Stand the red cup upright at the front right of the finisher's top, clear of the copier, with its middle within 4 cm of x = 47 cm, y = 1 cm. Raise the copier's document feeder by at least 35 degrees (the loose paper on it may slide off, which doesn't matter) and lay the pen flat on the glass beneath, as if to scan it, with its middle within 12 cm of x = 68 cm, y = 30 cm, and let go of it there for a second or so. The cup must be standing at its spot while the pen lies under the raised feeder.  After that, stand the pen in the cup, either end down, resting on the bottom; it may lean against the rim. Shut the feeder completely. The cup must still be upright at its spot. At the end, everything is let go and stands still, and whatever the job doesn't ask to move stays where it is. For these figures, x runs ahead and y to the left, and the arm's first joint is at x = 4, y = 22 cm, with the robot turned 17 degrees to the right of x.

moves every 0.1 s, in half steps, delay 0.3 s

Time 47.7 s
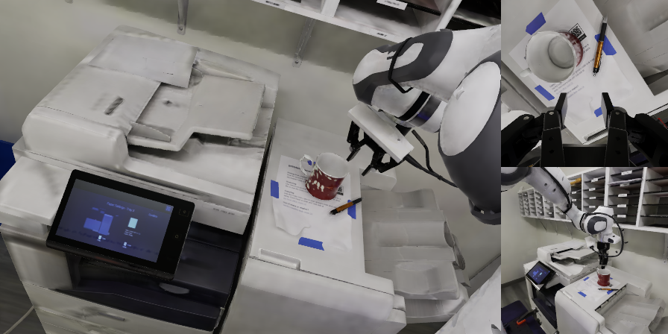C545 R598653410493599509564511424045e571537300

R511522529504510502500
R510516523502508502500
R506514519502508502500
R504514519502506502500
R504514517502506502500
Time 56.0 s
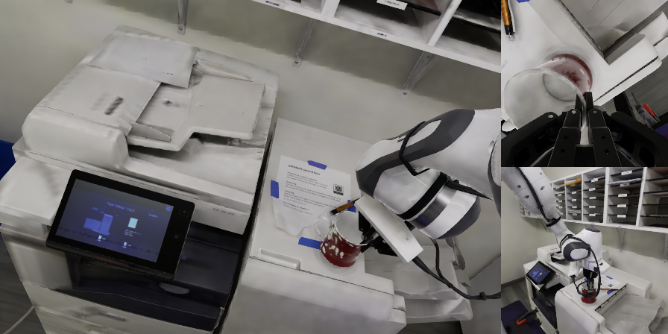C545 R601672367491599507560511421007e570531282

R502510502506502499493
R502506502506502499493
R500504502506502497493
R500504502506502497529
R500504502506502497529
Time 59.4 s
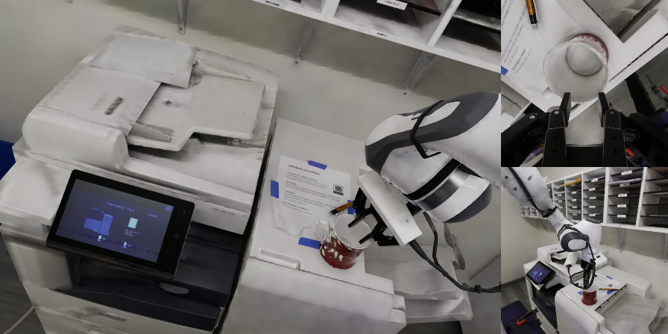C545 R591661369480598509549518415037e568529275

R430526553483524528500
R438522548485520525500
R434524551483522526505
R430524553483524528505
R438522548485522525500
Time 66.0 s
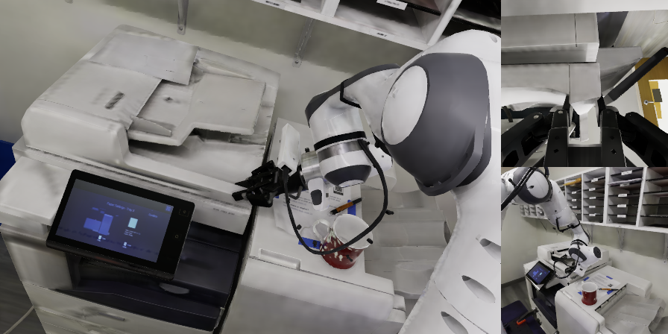C545 R529674399422562507484491402030e568546314

R506336539490504519490
R504348537492504517490
R504356537494504515490
R505334547490504519490
R505346545492504517490
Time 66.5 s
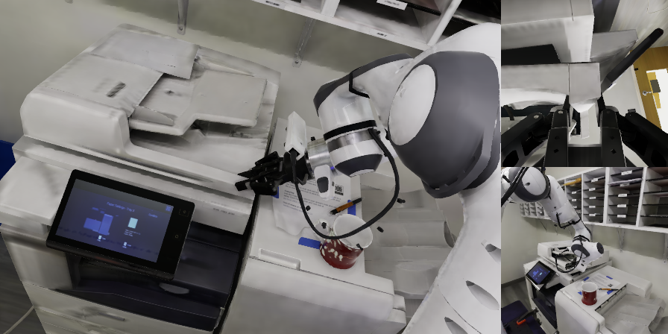C545 R530666400419559503484483403030e569545312

R505356543494504515490
R508338555490506519490
R506350553492506515490
R507360549496504514490
R507342561490506517490
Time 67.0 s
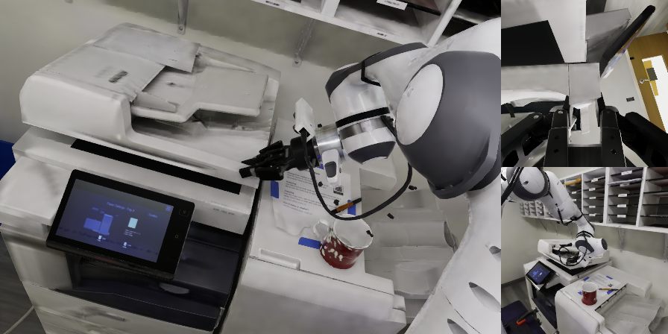C545 R530657402416554500484475405030e570544311

R508354557494506515490
R506364555496506514490
R508348569492508517490
R507362563494508515490
R507372561496506514490
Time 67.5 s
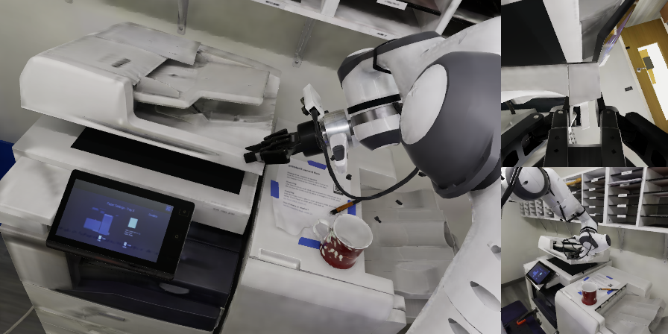C545 R530648405413550497485468406030e571544311

R510354574490508517490
R509368567492506515490
R510344588486508519490
R510366578490508515490
R512348594486510521490
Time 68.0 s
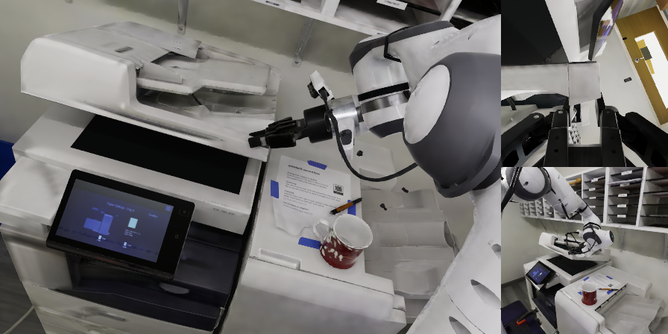C545 R531639408411545495485461409030e572545312

R511370584490510517490
R513356600486512521490
R510376590490512517490
R514358606485516523490
R512378596490514519490
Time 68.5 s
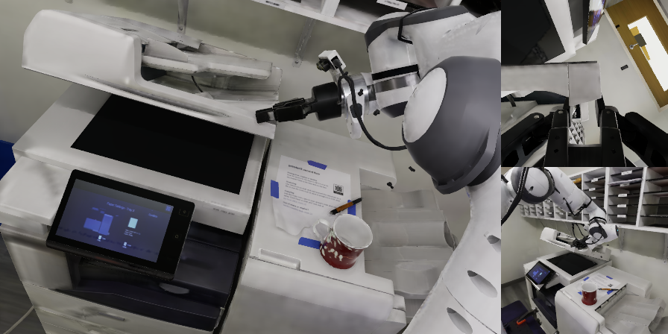C545 R532626415408539492487450414030e574547315

R514370608488516521490
R512392594492514517490
R512382608490516519490
R512388608490516517490
R514390610490518517490
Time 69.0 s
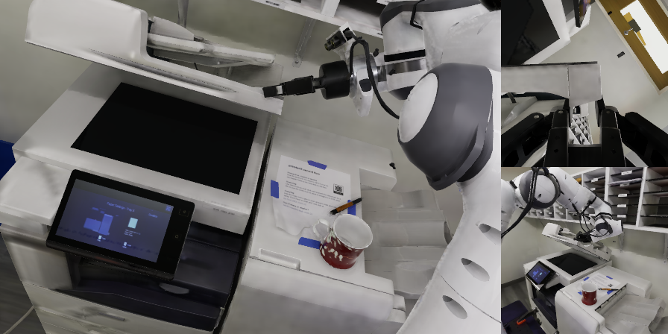C545 R533616422406532491488442420029e576551319

R510408596494516513490
R507426581499514512490
R505446561501514508490
R503460549503514508490
R502466540503514506490
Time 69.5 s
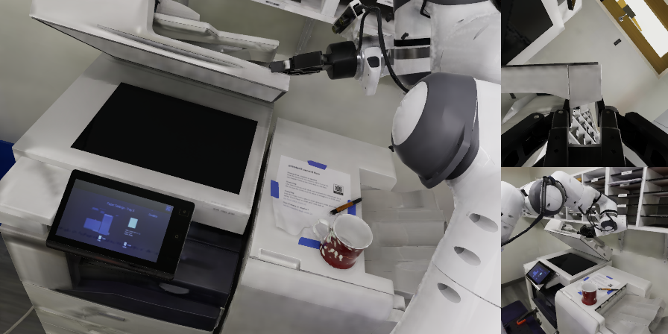C545 R535607429404527491489435425029e578556323

R500468538503514506490
R500472534503514506490
R499476530503514506490
R499480526503514506490
R498484522506514505490
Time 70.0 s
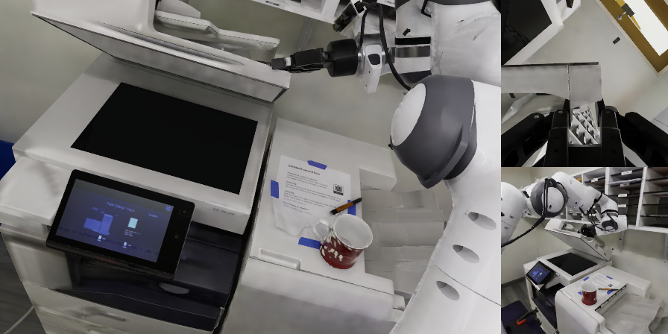C545 R535607429404526491490435425029e578556323

R498486520506512505490
R498486520506512503490
R498486520506510501490
R498486520506510501490
R498486520506510501490
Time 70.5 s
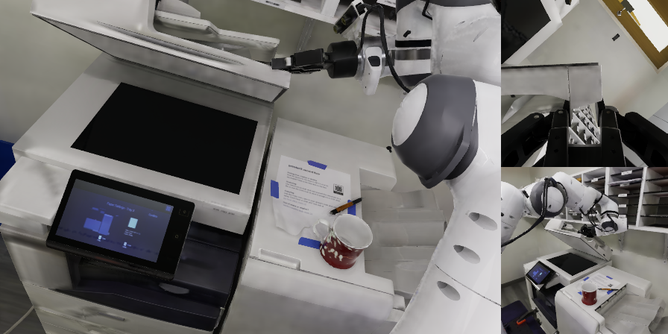C545 R535607429403524492490434426029e579556323

R498486520506510501490
R498486520506510501490
R498486520506510501490
R498486520506510501490
R499494510504506500490
R500500500500500500490
R500500500500500500524
R500500500500500500524
R500500500500500500524
R500494496500498500518
R503484494502498500509
